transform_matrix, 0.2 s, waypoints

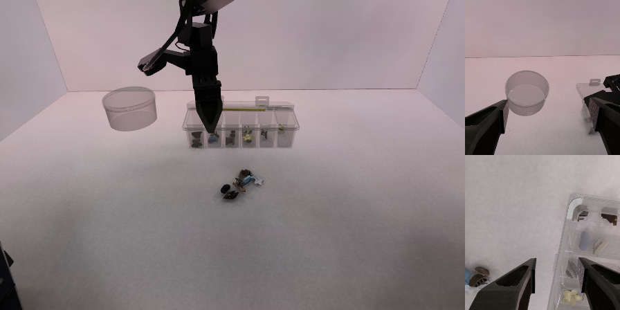R 378 63 78, -1 -2 -100, 99 16 -1, 33. L 270 268 335, 90 -12 -42, -9 -99 10, 69. Camera -101 11 337, 81 1 -59, 1 -100 -1
right matrix: -0.164 0.986 -0.009 0.378 0.986 0.164 -0.019 0.063 -0.017 -0.012 -1.000 0.078; gripper: 0.033
left matrix: 0.429 -0.089 0.899 0.270 0.049 -0.991 -0.121 0.268 0.902 0.096 -0.421 0.335; gripper: 0.069

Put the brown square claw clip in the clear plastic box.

right matrix: -0.291 0.957 0.001 0.346 0.957 0.291 -0.010 0.049 -0.010 -0.002 -1.000 0.087; gripper: 0.040
left matrix: 0.429 -0.089 0.899 0.270 0.046 -0.992 -0.121 0.268 0.902 0.094 -0.421 0.335
